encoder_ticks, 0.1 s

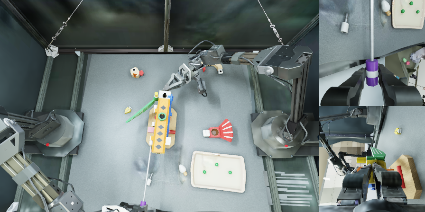R joints -45 35 10 90 81 133, 166 10 124, -64 76 -12, 10 -7 -99, 0. L joints -49 11 14 38 49 24, -271 87 136, 5 -57 -82, -9 -82 57, 16. Camera -146 29 828, 32 1 -95, 1 -100 0
1530,2449,2164,3070,2971,3565,0,1495,2173,2204,2478,2602,2320,16

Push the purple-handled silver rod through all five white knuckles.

1530,2449,2164,3069,2971,3565,0,1500,2167,2208,2480,2606,2319,0
